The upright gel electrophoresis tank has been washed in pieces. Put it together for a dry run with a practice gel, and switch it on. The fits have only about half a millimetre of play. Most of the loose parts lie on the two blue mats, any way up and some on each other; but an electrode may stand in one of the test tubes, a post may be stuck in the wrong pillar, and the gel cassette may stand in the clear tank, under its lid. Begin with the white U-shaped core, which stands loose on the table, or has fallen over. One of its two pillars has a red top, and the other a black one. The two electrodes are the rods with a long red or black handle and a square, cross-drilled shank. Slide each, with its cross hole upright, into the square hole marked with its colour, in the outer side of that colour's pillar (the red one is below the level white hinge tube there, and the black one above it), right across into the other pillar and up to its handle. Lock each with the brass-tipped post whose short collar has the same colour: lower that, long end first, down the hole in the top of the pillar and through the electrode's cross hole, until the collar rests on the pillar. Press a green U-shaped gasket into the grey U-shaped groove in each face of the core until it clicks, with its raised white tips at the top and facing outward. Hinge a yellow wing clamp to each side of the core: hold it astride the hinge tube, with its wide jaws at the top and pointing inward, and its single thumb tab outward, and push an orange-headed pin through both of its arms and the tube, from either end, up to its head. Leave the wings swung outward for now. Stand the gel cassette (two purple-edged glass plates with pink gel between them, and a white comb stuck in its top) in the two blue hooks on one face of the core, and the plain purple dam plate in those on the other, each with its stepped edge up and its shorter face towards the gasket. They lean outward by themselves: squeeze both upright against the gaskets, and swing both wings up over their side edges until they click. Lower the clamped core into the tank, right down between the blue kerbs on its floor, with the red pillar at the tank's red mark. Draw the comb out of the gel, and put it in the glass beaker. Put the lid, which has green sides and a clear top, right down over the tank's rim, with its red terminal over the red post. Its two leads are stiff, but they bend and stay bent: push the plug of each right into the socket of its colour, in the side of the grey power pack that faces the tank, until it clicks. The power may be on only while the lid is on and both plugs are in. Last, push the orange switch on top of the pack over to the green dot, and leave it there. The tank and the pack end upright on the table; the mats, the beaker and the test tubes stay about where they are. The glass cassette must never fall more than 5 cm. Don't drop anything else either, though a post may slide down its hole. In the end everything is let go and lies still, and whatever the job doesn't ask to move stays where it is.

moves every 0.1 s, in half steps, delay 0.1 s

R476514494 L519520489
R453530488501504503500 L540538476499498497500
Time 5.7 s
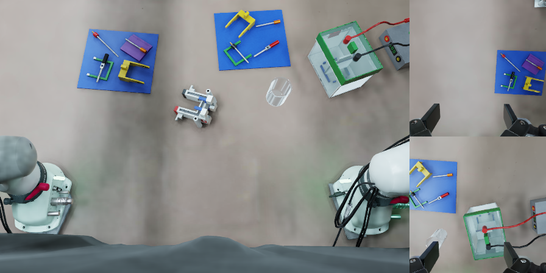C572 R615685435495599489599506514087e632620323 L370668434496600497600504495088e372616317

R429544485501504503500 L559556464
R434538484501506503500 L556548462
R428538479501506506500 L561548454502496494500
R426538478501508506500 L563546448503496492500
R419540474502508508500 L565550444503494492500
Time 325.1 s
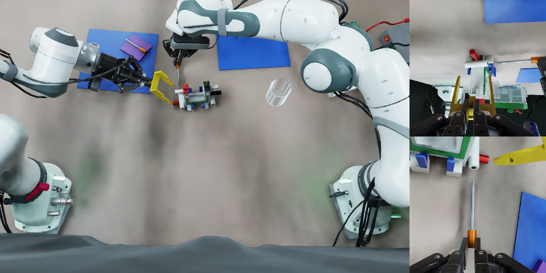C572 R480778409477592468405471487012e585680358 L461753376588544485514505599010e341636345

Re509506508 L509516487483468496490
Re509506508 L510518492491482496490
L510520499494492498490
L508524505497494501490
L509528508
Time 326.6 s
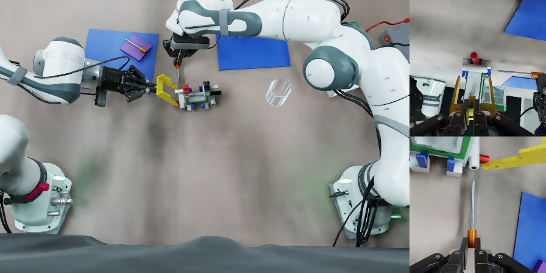C572 R480778409477592468405471487012e586681359 L464758374591541498497513599010e336645352

hold
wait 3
L498504499499498502490
L498508499
L500510500
L504510500
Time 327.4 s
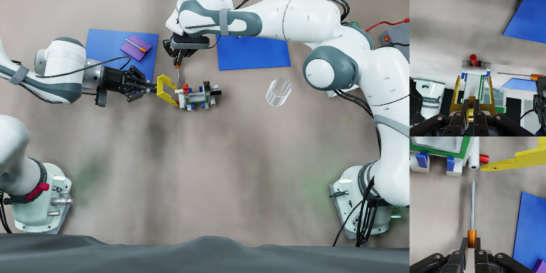C572 R480778409477592468405471487012e586681359 L464759375590543498496513599010e337646353

L507510500
L511510502
L511508502
L511508502
L509508501
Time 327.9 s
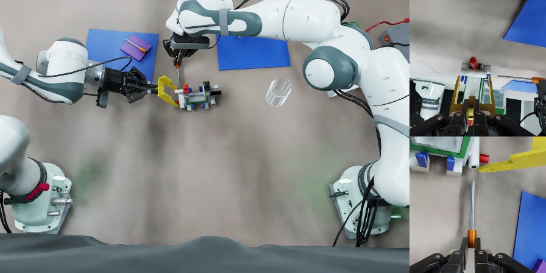C572 R480778409477592468405471487012e586681359 L465761374590543498496513599010e337647354

L509508501
L507506500
L507504497
L505502496
L503502495
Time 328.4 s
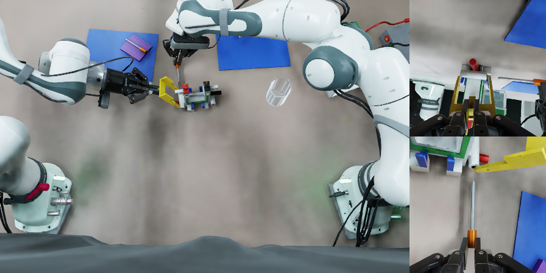C572 R479778409477592468405471487012e586681359 L466762374590543498496513599010e338648356

L503502495
L503502492504496500490
L504502491506496502490
L503502488507494500490
L503502488506496502490
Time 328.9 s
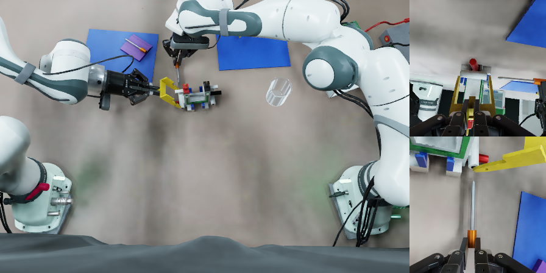C572 R479778409477592468405471487012e585681359 L467762374590543500494511599010e338648356

L501502487509496501490
L501500487509496501490
L500500488509494501490
L499500487511494502490
L496502488511494502490
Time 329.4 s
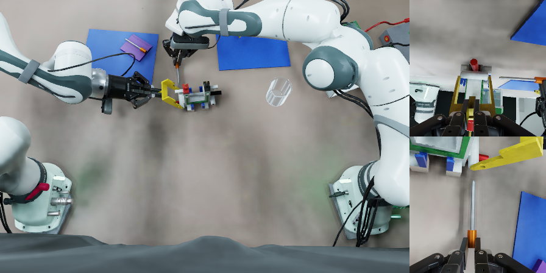C572 R479778409477592468405471487012e585681359 L468762372590542505491508599010e340648357

L494504487512494503490
L493504486513494506490
L493504486511496505490
L493506488510496507490
L494506491508498505490
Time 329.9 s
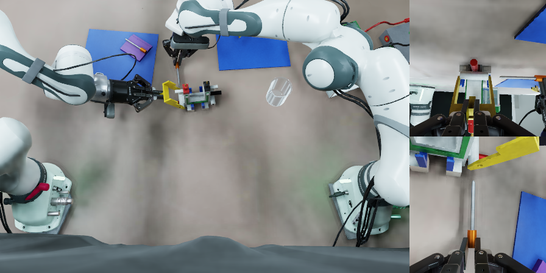C572 R479778409477592468405471487012e585681359 L469763371590542511487503599010e343646357

L493506493507498504490
L492504495505500503490
L492502495
L491500496
L491498496
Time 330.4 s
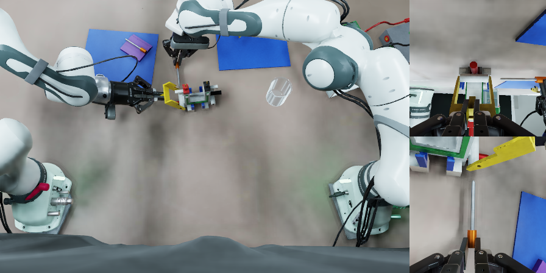C572 R479778409477592468405471487012e585681359 L470764370590542512486502599010e346645357

L492498495
L491498496
L491498496
L491500499
L494500501
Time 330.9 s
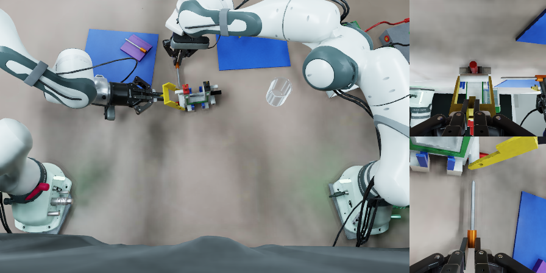C572 R479778409477592468405471487012e585681359 L469764370590542512487499599010e347643356

hold
hold
L503498502
L503496502
L503496502
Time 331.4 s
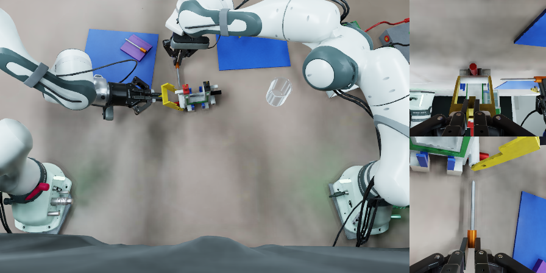C572 R479778409477592468405471487012e585681359 L468764370589544512487499599010e349640354

L503496502
L503498502
L503498502
L503498502
R500500496 L503498499499496497490
R500500493 L504498498499492497490
R499500490500498500490 L505502496
R499500487 L505508496
R500500486 L505514496
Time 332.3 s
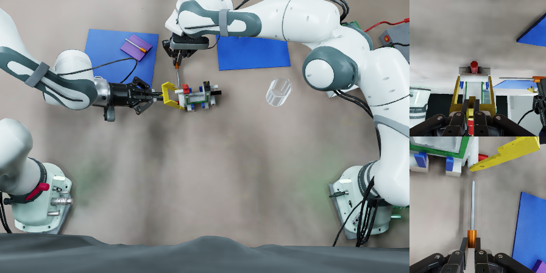C572 R479778409477592468405471487012e585681359 L469764370589543515483502598010e349640354

R501500484501496498490 L507518497
R502500482 L507522497
R505500482 L508522498
R505500484 L510524499
R509498489e513488509 L510524499
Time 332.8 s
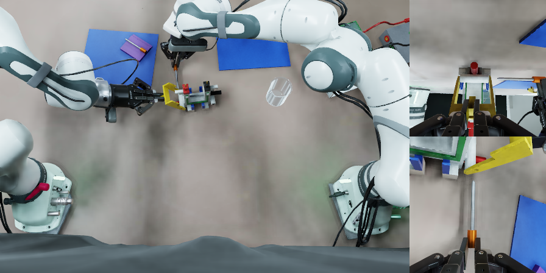C572 R478778407477592468405471485012e585681358 L470765370589542516482501598010e351640355

R510498492e515488510 L509520501
R508496491 L507518500
R507496490 L504514500
R507498493 L503514499
R506496494 L503514499
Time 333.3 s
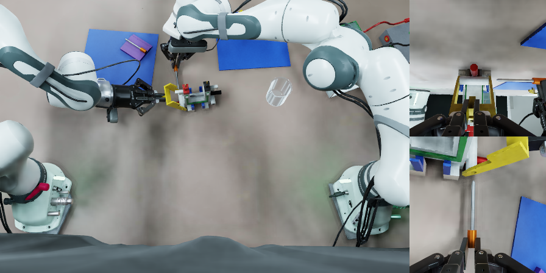C572 R478778406478592469405472484012e585681359 L471766370589543515483501598010e352641356

R505496496 L503514499
R502494497 L504512500
R502494497 L504508500
R501496498 L504504500
hold
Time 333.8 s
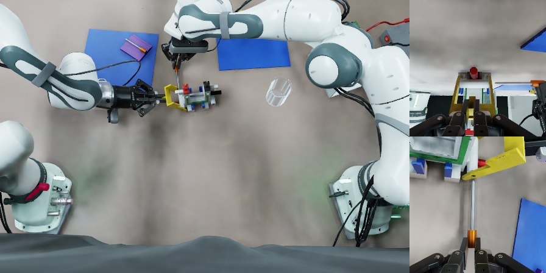C572 R479778405478592468405472485012e586680360 L471767370589543515483500599010e352643357

hold
hold
hold
hold
hold
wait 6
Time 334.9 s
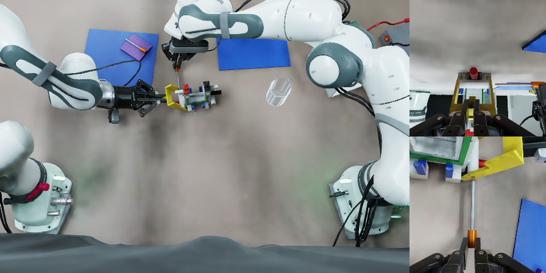C572 R479778405478592468405472485012e586680359 L471768370589542515483500599010e352644358

R500500500
R501500498
R502500497
R502500494
R502498494
R504498493
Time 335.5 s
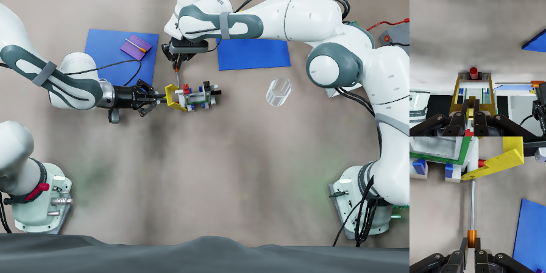C572 R479778405478592468405472485012e587680359 L471768370589543515483500599010e352644358

R504496493
R504494493
R505494492
R505492492
R505492492
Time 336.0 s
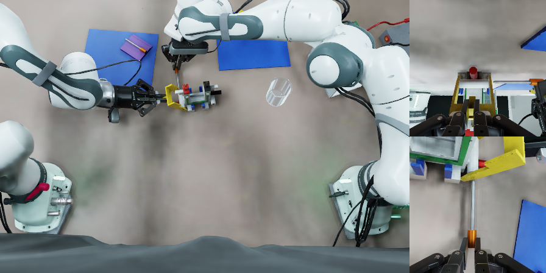C572 R479779405478592468405472485012e587679359 L471767370589543515483499599010e352643358

R507492490
R507492490
R507492490
R507492490
R507492490e515490507
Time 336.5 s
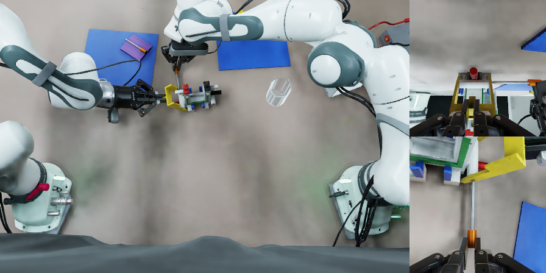C572 R479779404478592469405472484012e587678359 L471768370589543515483500599010e352643358

R507494490e515490507
R507492490
R504494491
R504494491
R502494489
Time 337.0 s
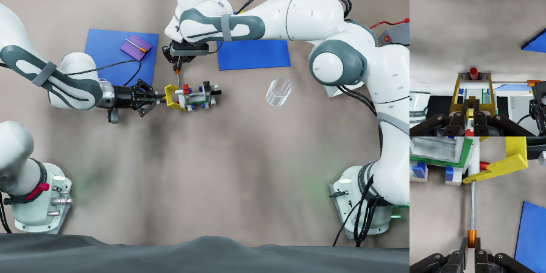C572 R479779404478593469405472485012e588678360 L471768370589543515483500599010e352643358

R502494489
R503494492
R502494494
R502498497
hold
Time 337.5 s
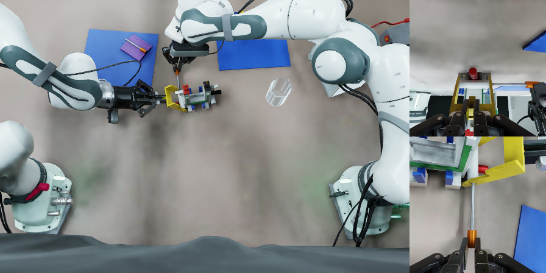C572 R479778402478592468405472485012e589677360 L471768369589543515483500599010e352643358

R501500506
R501500506
R501500506
R500500504
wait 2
R496500502500496500490 L498502499
R493500500500494500490 L499502497501496498490
R493500496500494500490
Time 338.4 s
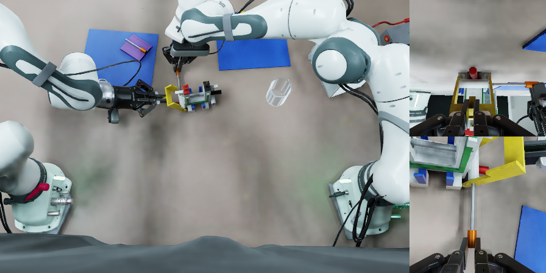C572 R480778402478592468405472485012e589677360 L471767369589543515483500599010e352643358

R494500494500494500490 L498502496
R495502490500494500490 L498504496
R494502487500494500490 L498504496
R496502483500494500490 L498504496
R497502479500494500490 L498504496
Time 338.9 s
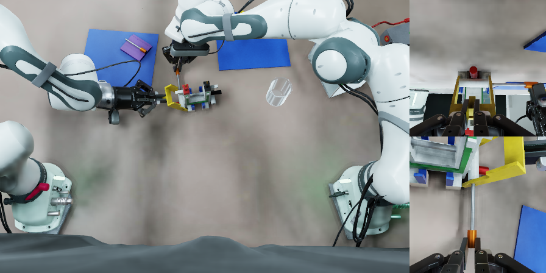C572 R480777402478592468405472485012e589677360 L471767369589542517481501598010e352643358

R499502473
R500502467
R504502457
R507500452
R509498449 L502498504
